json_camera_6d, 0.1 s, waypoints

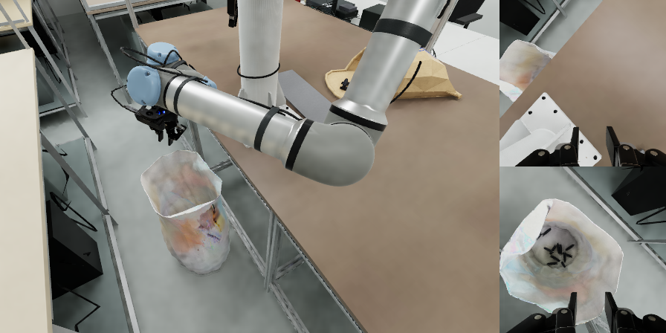R -287 -91 860, -25 61 75, -91 -41 3, 33. L -66 -554 974, -19 78 59, 24 -54 80, 33. Camera 634, -2 -66 -75
{"right": {"position": [-0.287, -0.091, 0.860], "rotation": [-0.326, 0.678, -0.659, -0.912, -0.408, 0.032], "gripper": 0.033}, "left": {"position": [-0.066, -0.554, 0.974], "rotation": [-0.950, -0.299, 0.086, 0.243, -0.543, 0.804], "gripper": 0.033}}

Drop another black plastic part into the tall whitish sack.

{"right": {"position": [-0.197, -0.100, 0.866], "rotation": [-0.322, 0.678, -0.661, -0.915, -0.402, 0.033], "gripper": 0.033}, "left": {"position": [-0.066, -0.554, 0.974], "rotation": [-0.950, -0.300, 0.085, 0.243, -0.543, 0.804], "gripper": 0.033}}
